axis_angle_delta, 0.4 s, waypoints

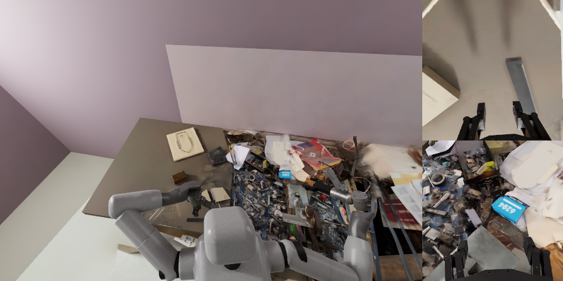R 362 -540 156, 72 40 -57, 49 -87 1, 72. L 280 142 50, -5 -2 -100, -93 37 4, 36. Camera -78 59 1095, 67 -3 -75, -7 -100 -3

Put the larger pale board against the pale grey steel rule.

left position: -3.0 1.2 -0.2; rotation: 0.10 0.00 0.99 17.2; gripper: 3.6
